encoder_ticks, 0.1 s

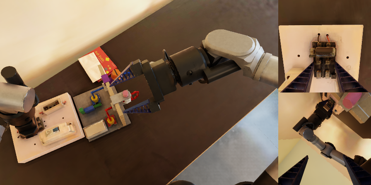R joints 56 -134 -63 -101 -24 -55 123, 374 -42 295, 7 97 -24, -74 -11 -67, 84. L joints -104 56 -91 -64 99 90 -33, 481 284 54, -1 26 -97, 100 3 0, 48. Camera 191 -20 810, 32 -14 -94, -39 -92 0
2684,519,1333,899,1771,1422,3450,84,870,2687,1007,1324,3177,3069,1676,48

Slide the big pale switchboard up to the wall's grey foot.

2684,519,1333,899,1771,1422,3450,84,868,2682,1008,1327,3177,3069,1674,5
